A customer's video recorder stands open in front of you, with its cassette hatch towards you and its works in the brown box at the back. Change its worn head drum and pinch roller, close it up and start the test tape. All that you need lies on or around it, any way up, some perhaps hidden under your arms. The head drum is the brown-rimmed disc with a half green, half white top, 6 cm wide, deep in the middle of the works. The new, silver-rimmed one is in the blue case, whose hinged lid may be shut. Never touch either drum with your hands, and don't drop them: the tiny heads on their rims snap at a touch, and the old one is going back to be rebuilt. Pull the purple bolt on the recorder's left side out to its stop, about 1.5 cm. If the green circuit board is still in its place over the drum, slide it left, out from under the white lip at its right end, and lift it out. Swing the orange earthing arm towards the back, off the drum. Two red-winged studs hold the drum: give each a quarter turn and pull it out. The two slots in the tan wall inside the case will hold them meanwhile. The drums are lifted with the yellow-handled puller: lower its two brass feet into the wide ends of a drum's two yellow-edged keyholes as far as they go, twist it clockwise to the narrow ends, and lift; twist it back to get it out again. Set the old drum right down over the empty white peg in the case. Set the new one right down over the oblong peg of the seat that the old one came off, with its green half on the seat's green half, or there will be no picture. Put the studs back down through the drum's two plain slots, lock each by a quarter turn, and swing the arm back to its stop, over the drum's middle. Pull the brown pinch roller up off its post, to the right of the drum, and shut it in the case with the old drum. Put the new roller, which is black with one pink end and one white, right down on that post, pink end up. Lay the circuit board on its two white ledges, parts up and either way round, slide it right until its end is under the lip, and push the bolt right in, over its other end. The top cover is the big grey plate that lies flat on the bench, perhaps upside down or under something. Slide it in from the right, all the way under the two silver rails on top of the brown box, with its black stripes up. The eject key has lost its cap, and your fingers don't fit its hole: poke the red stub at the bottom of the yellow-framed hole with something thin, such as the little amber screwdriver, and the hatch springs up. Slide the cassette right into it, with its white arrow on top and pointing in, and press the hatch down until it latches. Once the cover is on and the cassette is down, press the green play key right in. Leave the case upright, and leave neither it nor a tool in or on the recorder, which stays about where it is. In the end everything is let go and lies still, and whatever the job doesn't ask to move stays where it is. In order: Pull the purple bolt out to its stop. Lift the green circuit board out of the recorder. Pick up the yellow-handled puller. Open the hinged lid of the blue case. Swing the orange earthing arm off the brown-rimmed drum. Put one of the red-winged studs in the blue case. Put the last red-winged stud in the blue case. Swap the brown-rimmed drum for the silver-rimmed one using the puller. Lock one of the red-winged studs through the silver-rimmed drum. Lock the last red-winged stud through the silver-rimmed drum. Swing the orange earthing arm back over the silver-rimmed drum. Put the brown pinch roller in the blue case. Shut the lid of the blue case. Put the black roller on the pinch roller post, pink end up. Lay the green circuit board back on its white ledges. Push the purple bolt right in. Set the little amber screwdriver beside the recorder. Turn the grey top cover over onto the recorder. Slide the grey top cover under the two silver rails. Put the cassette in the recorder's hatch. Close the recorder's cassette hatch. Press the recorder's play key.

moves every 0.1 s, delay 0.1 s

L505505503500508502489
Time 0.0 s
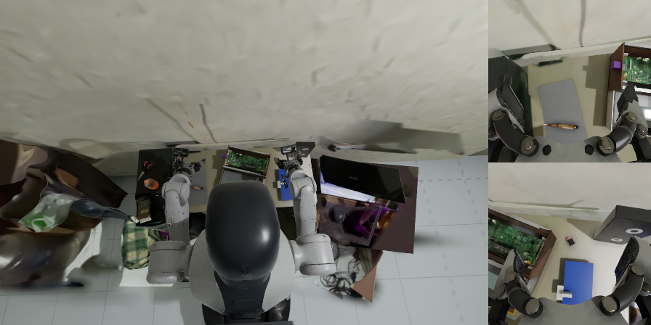C573 R550776345484558580598498521121e568772224 L428774341507558581600498492121e425768218

L510511505500516505490
L508513507500517506483
L509513507500517506488
L509513508501518506483
L510513507501518505488
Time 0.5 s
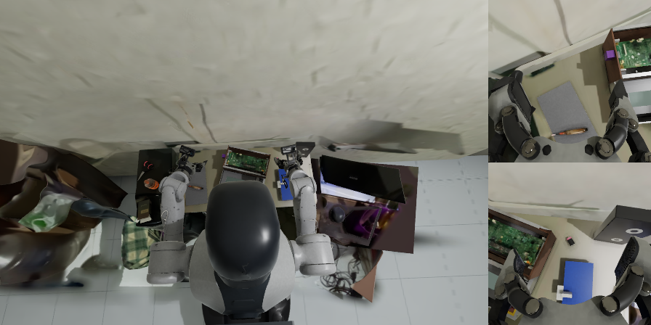C573 R550776345484558580598498521121e568772224 L434779344525559577593507464099e417767221

L510513507500518505483
L511513507500518506488
L510513508500518506483
L511513508500518506488
L510512508500518506483
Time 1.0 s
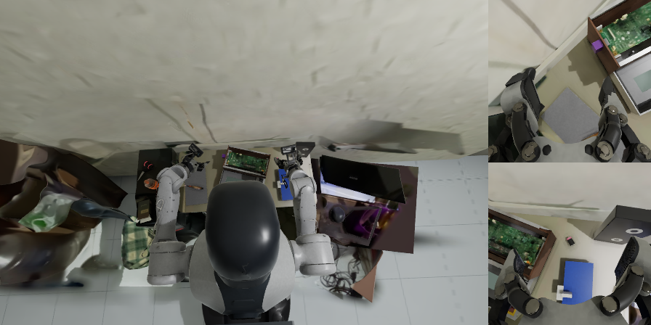C573 R550776345484558580598498521121e568772224 L440786347544562565574515435073e407763229

L510512508500518505488e474484525
L510512508501518505488e472481526
L509514507500518507494
L510514507500518507492
L510512508501518506494e488481532
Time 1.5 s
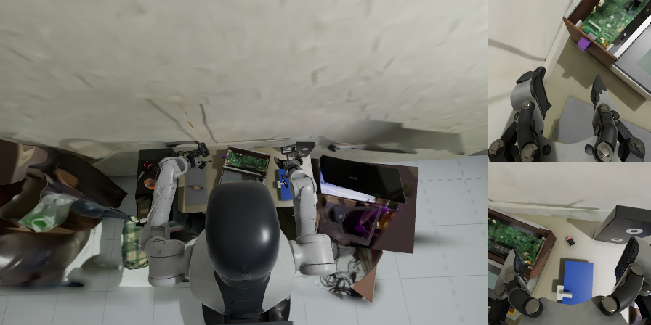C573 R550776345484558580598498521121e568772224 L447793350557567548546522414053e398756242

L510512508500518506491e479470535
L508514507500518507493
L507514508500518507491
L508514507500519507494e493460543
L505512507501517508500
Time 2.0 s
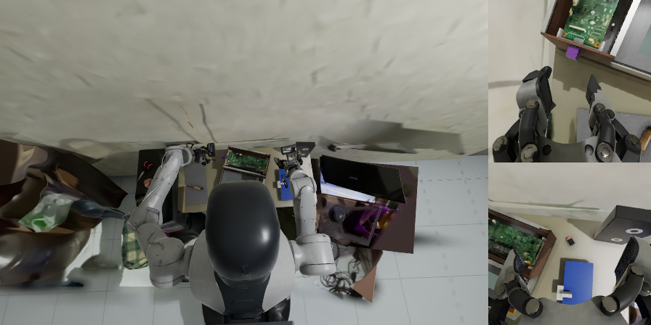C573 R550776345484558580598498521121e568772224 L454800353564571527513525404040e392743259

L503510507501514507500
L505508505500511504500
L502505504500506503500
L502504503500505502500
L504504503500507502500e507483517
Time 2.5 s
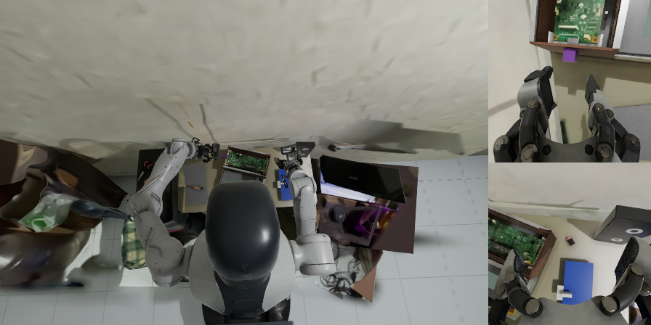C573 R550776345484558580598498521121e568772224 L456804355563576515492526404039e395733272

L504505504500507503500e509481519
L502505504501507504500
L503505503501507503500
L502503502500505502500
L500501502e505491507
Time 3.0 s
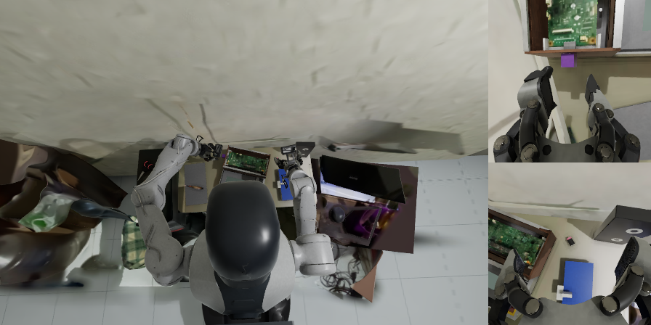C573 R550776345484558580598498521121e568772224 L458806356562578508479526406039e399727279

Le501493504
hold
hold
hold
hold
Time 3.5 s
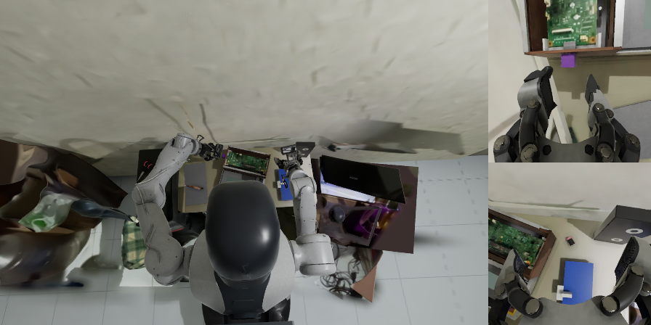C573 R550776345484558580598498521121e568772224 L458807356561579507478526406039e401726281

hold
L505506501
L508511501
L510512499
L507511498
L506509499
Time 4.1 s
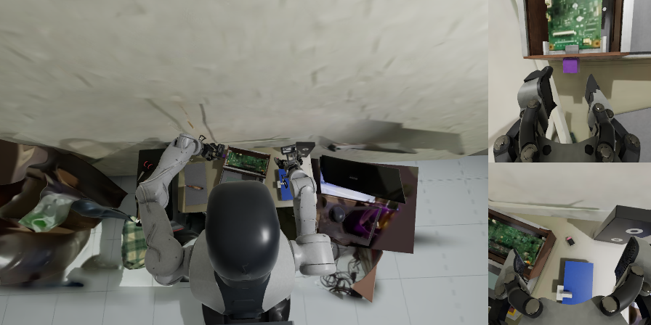C573 R550776345484558580598498521121e568772224 L461810357561579508478526406039e404727282

L505507499e506495505
L505507499e505494505
L502506499
L504506500
L505505500
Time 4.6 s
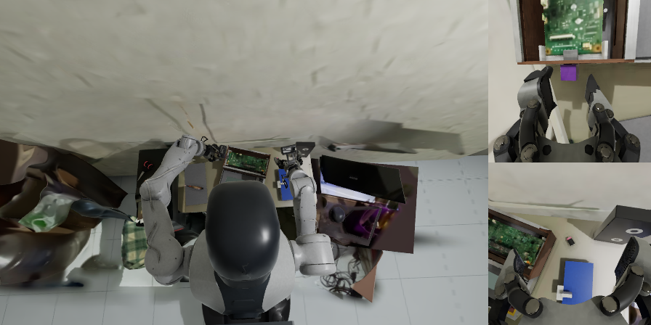C573 R550776345484558580598498521121e568772224 L463813357561579507478526406039e406726284

L503504498500500500461
L501503498500500500461
L501501498500500500476
L501501499500500500480
L501501499499500499480e502497502
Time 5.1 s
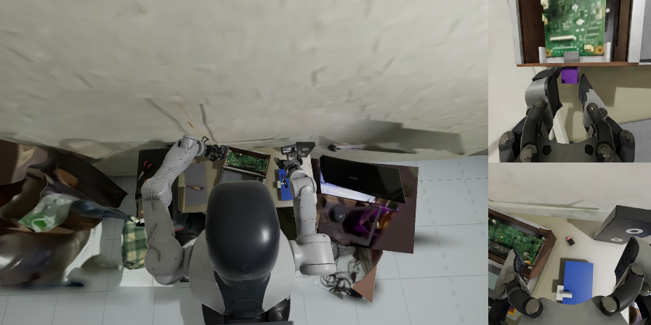C573 R550776345484558580598498521121e568772224 L464814357560579508478526406021e407727284

L501501498499500499480
L501501498
hold
hold
hold
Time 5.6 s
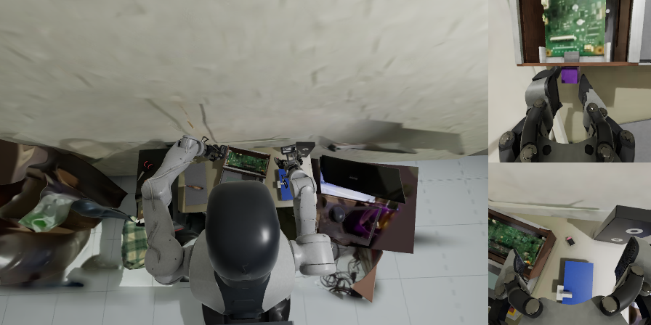C573 R550776345484558580598498521121e568772224 L463814357561579508479526406021e408726284

L498500500
L495500501
L493500502
L491500503
L490500503
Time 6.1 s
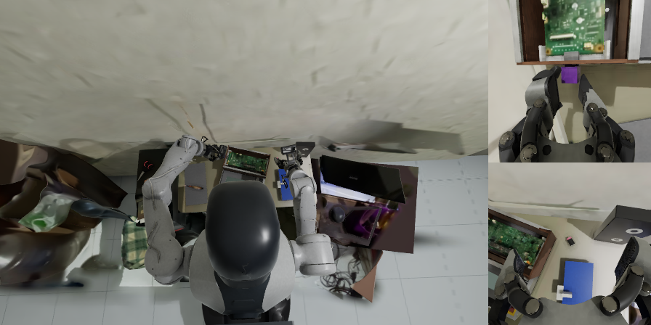C573 R550776345484558580598498521121e568772224 L463814357562578507478526406021e408726285

L489500503
L492500503500499501518
L495500502500499501518e499495502
L496499502500499501515e499495502
L497498503
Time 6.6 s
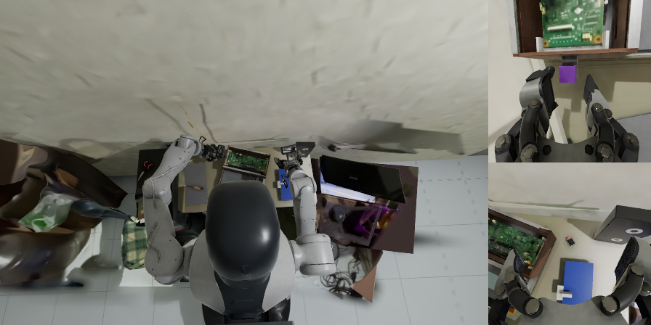C573 R550776345484558580598498521121e568772224 L460814357561579507479525406036e408725285

L499498503
L498498503
L499498502
L489484500
L478471498
L483478502
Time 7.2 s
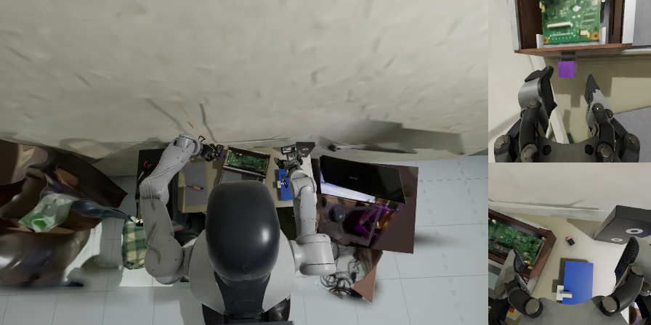C573 R550776345484558580598498521121e568772224 L457811357560579507478524405037e406723285

L496492502
L502500498
hold
hold
hold
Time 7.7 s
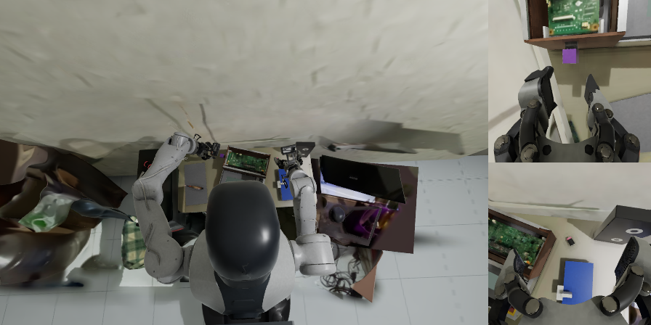C573 R550776345484558580598498521121e568772224 L454807357561579507479525406037e401720284

hold
L506506500
L510510499501501500500
L512512498
L508510499
L506508499
L504506500
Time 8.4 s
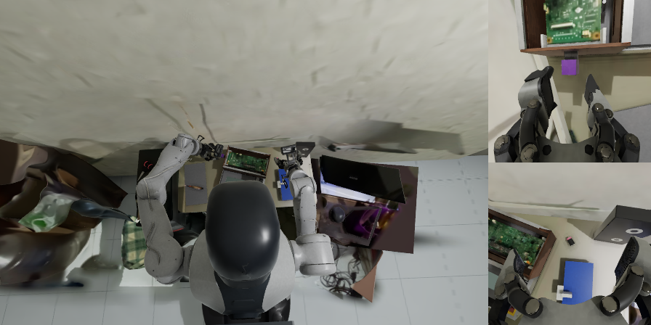C573 R550776345484558580598498521121e568772224 L458811357561579508478526406037e404722284

L504506500e508498505
L505506500e509498505
L503507500
L503505501
L502504500500500500462
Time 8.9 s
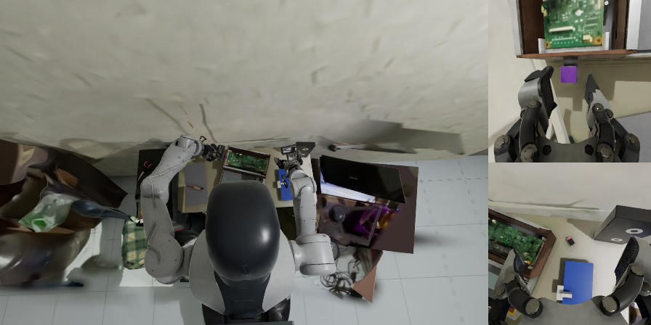C573 R550776345484558580598498521121e568772224 L461813357561579508478526406037e407723286

L501503499499500500462
L500501499499500500476
L500501499500501500479
L500502499500501500480
L500501499500500500479
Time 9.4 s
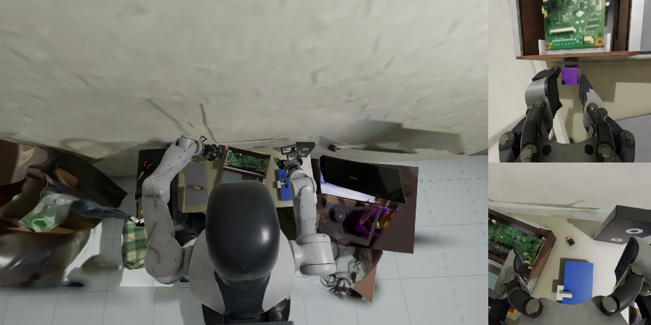C573 R550776345484558580598498521121e568772224 L461814357561579507478526406021e408723286

hold
hold
hold
hold
L497501500
L494501501
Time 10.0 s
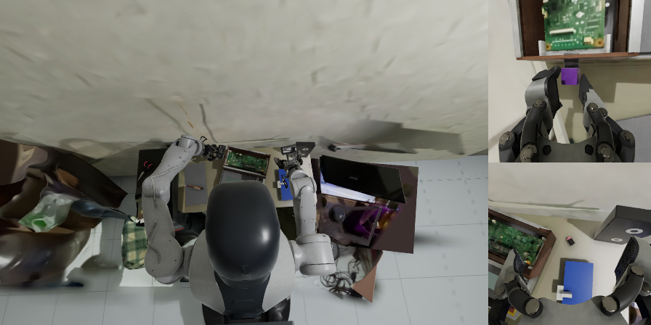C573 R550776345484558580598498521121e568772224 L461814357561579508478526406021e408723286

L495501501
L498501500
L498501500500500501517
L498501500500500501517
L498501500500500500514
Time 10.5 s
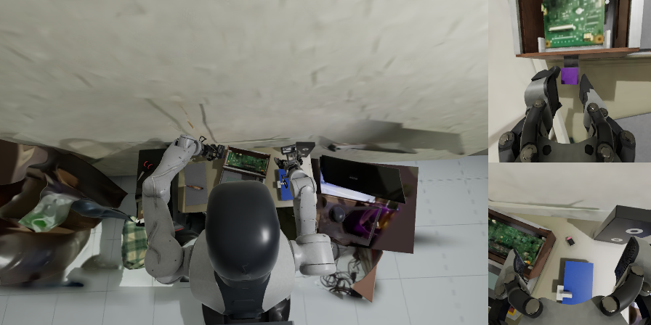C573 R550776345484558580598498521121e568772224 L460814357561579507478526406028e408723286

hold
hold
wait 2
L490485500
L479472498
L484477501
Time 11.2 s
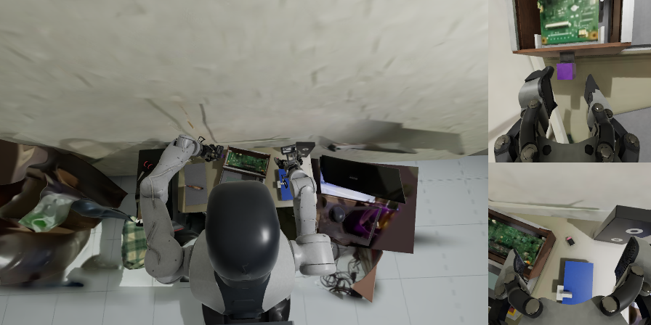C573 R550776345484558580598498521121e568772224 L457811356561579507477525406037e406722285

L497490502
L503498499
L502498500
L502498500
L502498500
L501498500
hold
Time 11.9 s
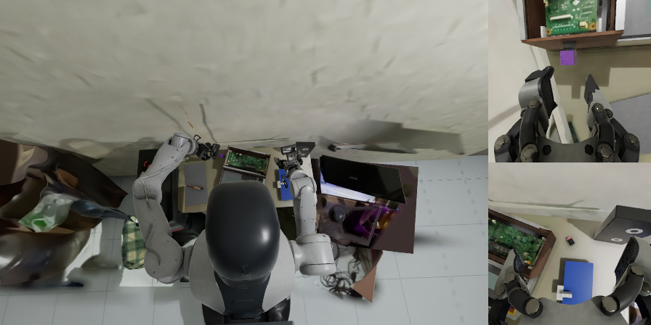C573 R550776345484558580598498521121e568772224 L454808357561579507478526406037e401718284

hold
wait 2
R492505500497496497492 L495486500501499502500
R484509501494491494492 L489472499502499504500
R484508502494490494494 L489469501503500503500
R485507503494491494491 L481477500504499505500
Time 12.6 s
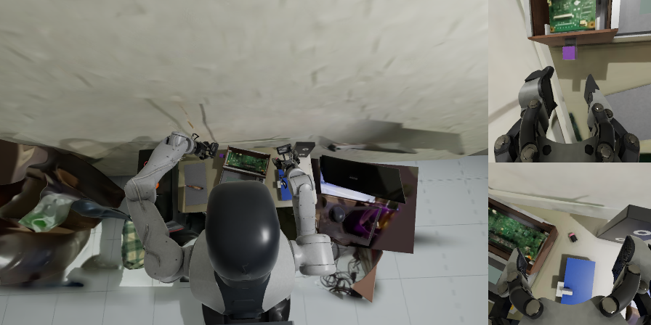C573 R546779345481563575596495529114e569772227 L451801356558581509478527406037e395714282

R484508502494491493492 L471483498506498509500
R483508503494491494495 L468485497506497509500e477476486
R484508502494490494493 L470484497506498509500e480475486
R483508503494490493494e512495524 L466486496506498511500
R484508503494491493500e513493525 L468485497506498509500
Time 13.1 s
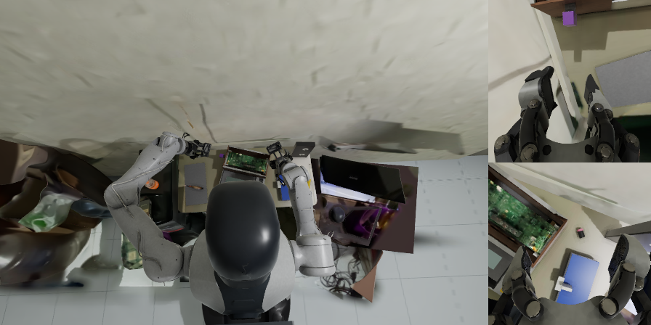C573 R537784346477574563589489545103e571772237 L437792356545587519477532408037e384704275

R485508503494491493495 L469485496506498509500
R485509502494490493500 L467485497506497510500
R484508502494490494500 L469486497506498509500
R484508502493491494500e508490527 L469486497506498509500
R482508503493491494500e510487530 L467486496506497510500e488485482
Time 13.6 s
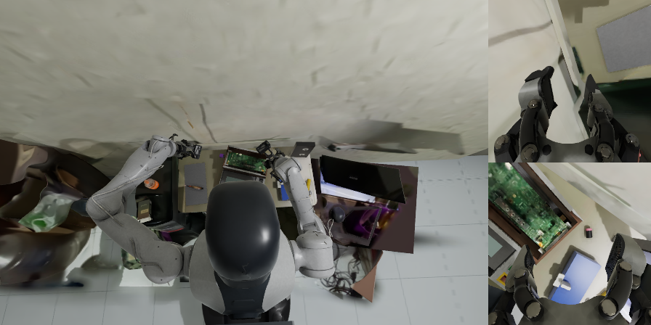C573 R529789346476583550578486561097e573768249 L421784354529591531475538411037e376698266

R487508504494491493500 L468486497506498510500e490485483
R486508503494490493492 L468485497506498510500
R483509502494490493492 L467485497506497510500
R487508503495491492495 L469486496506497509500
R488508503494491492495e510474534 L469486496506498509500
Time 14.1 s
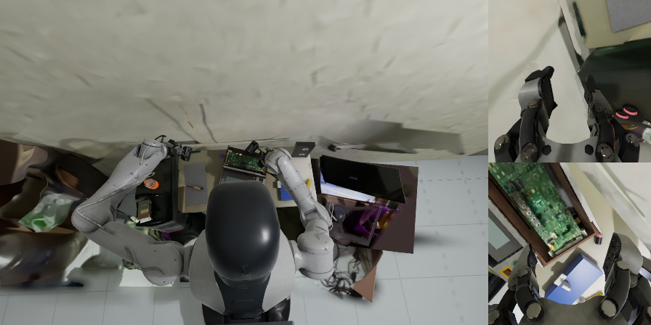C573 R520794346478591535564487575090e577761264 L404776353511590542472543414037e370693256

R487508504494491492500e505473534 L467485496506498510500
R489507506495491493500 L468485497506497509500
R484509505493489492500 L482492498503498505500
R477512502491487491500e482470537 L495499498
R478510504492487490500
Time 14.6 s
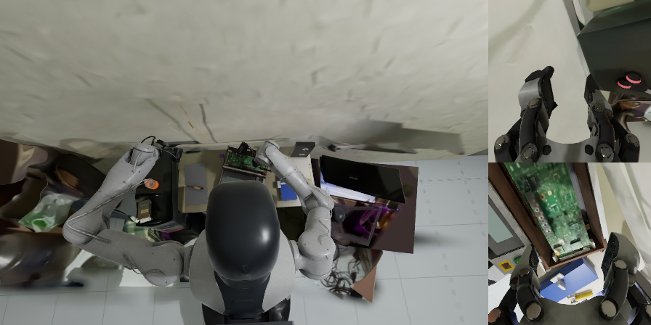C573 R511800346485597518548491587086e576750279 L391770352498587550469547417037e367692249

R483507506494489492500 Le501493502
R484506503495491494500 L499502500e502492502
R490503502497495496500e488483514
R492502502497496497500e490483513
R494503503498496497500
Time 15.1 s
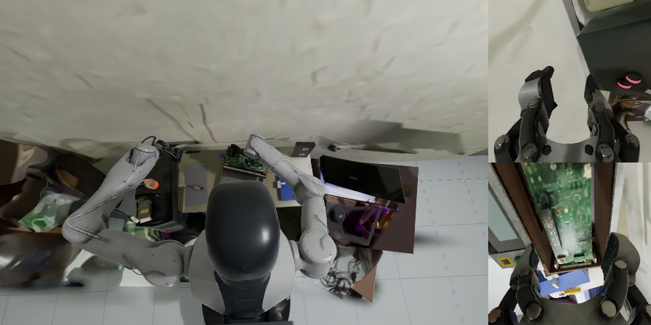C573 R504804347494600506532496595086e565740290 L392770352498587550469547417037e367691249

R493503502498496497500
R492503500497496497500
R493502500497497497500e489483510
R493502500498497498500e491480511 Le501493501
R497501505500496497500 Le501492501
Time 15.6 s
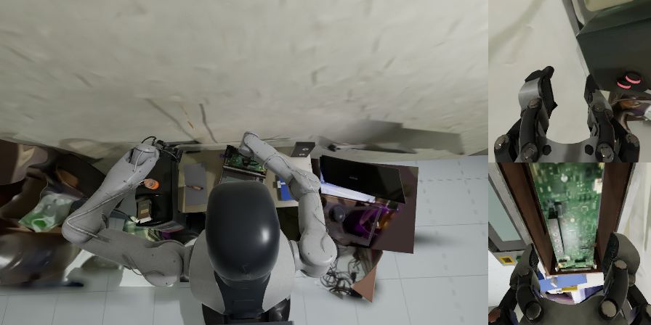C573 R500806347498600501526500597086e559735294 L391770352498587550469547417037e368690249

R497501503499497498500
R496501500
Re498493503
Re500494503
R502498502
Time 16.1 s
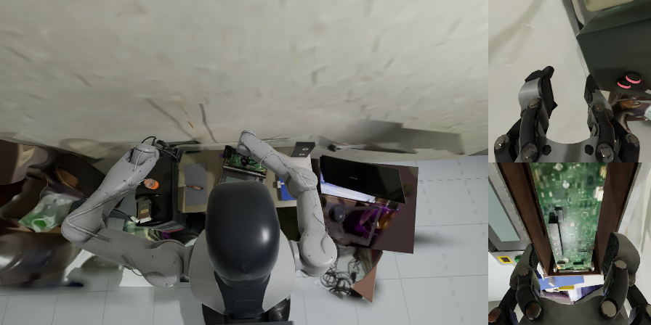C573 R499806348500600499523501597086e556731296 L391770352498587550469546417037e368689250

R502499502
hold
hold
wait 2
R501509499
R502516498
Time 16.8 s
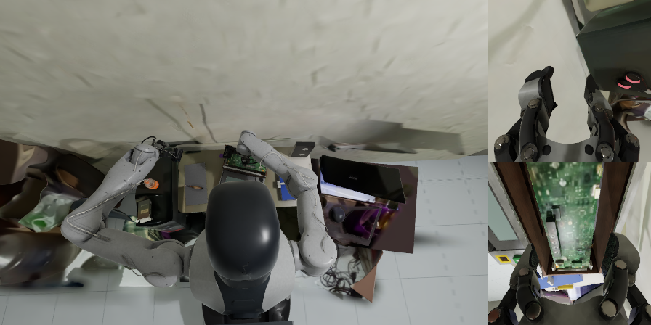C573 R499806348500600500523500597086e556730296 L391770352498587550469546417037e368689250

R502515497
R501512498e498495502
R499511499e496493503
R501509501
R499505500
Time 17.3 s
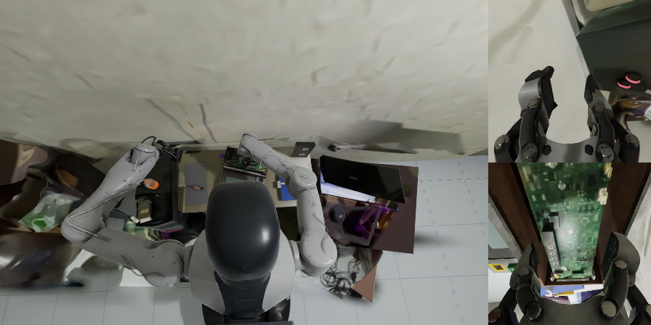C573 R500813348500600500523500597086e556730296 L391770352498587550469546417037e368689250

R498505499
R498506499
R499508498e496496502
R499508498e496495502
R501506501
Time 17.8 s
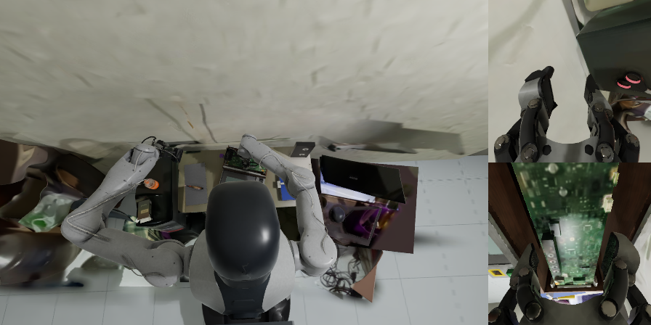C573 R500816348500600499523501597086e555730296 L391770352498587550469546417037e368689250

R498502500500500499460
R498501499500500500460
R499501500500500500460
R499500499500500500460
R500500499500500500460
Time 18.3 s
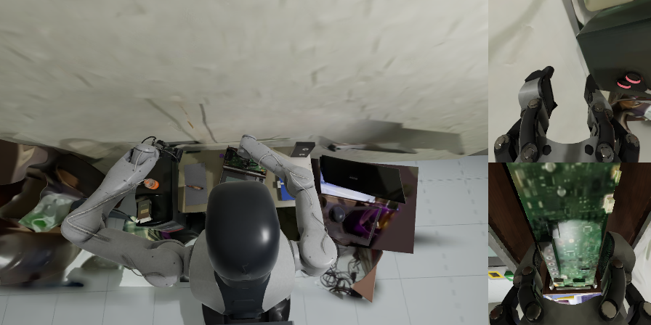C573 R500817348500600500523500597077e554729296 L391770352498587550469546417037e368688250

hold
hold
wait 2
R497499501501500501490
R494497501501500502490
R495493501501500507490
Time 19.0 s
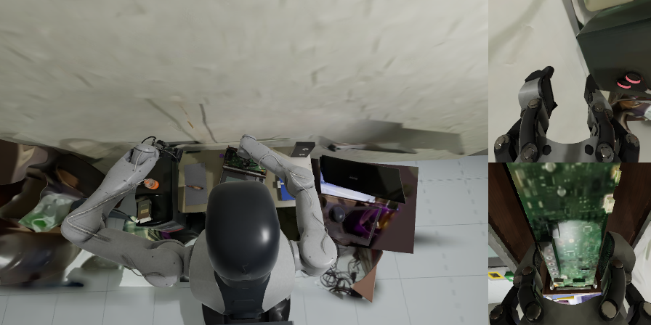C573 R499817348500600500523500597077e555729296 L391770352498587550469546417037e368688250

R497489501502500511490
R498489502502500510490
R495490502502500508490
R495485502501500504490
R498481502
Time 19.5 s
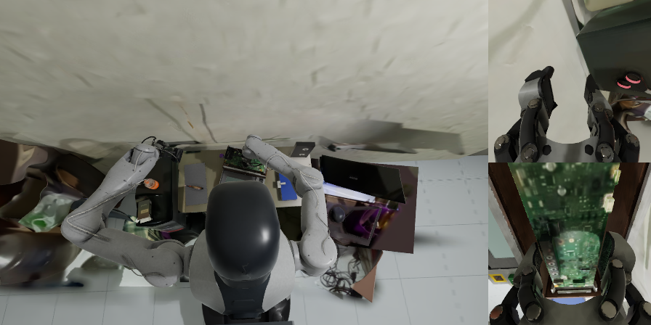C573 R497812348486599503523500597077e563729296 L391770352498587550469546417037e368688250

R498471502
R499464502
R499476503
R499491503
Re501494502
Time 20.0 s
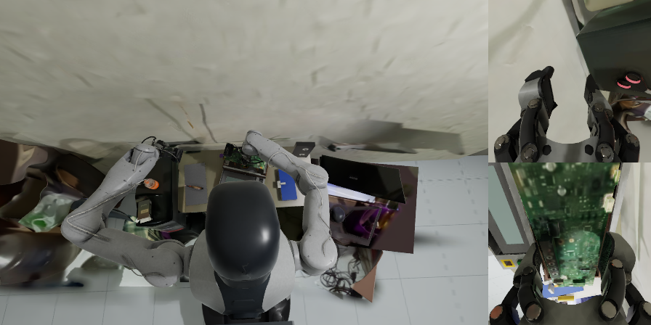C573 R497801348485599503523500597077e566725297 L391770352498587550469546417037e368688250

Re501495502
R500498502
hold
hold
hold
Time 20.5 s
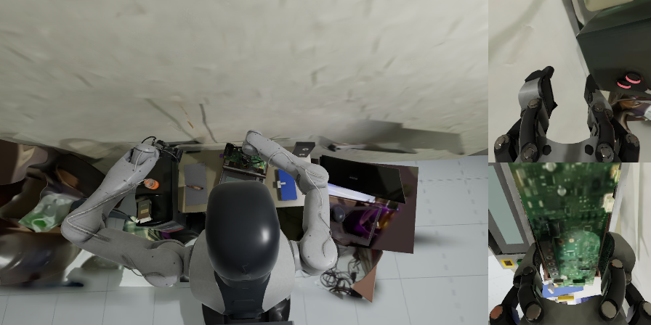C573 R497801349485599503523500597077e566724298 L391770352498587550469546417037e368688250

hold
hold
R494499486500500499490
R488500472500500498490
R486500468499499497490
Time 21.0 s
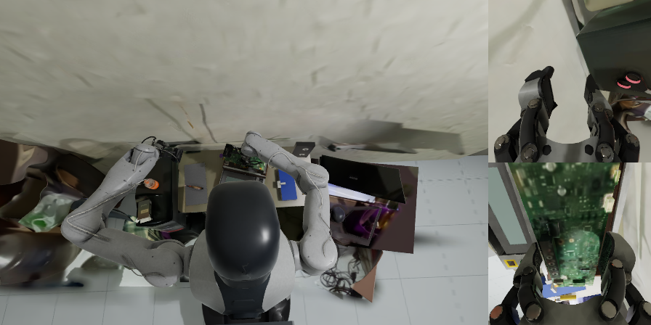C573 R495801345486599504524500597077e566724298 L391770352498587550469546417037e368688250

R487502468499499496490
R485501466499499496490
R484501467499499497490e493492504
R485501467499499497490e491489505
R486500469500498496490
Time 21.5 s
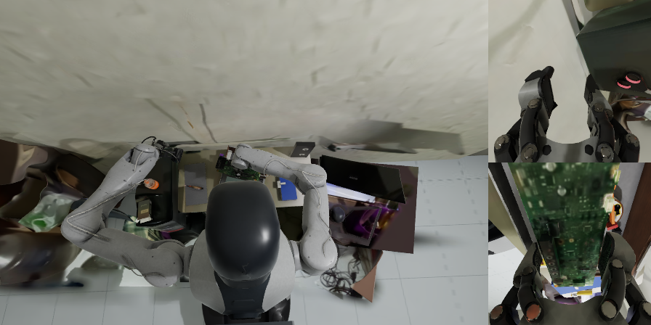C573 R489801329492600502525500597077e564724298 L391770352498587550469546417037e368688250

R485501469500498496490
R488513474500499497490
R490525478e485502500
R493527481499499498490e486501500
R498523491
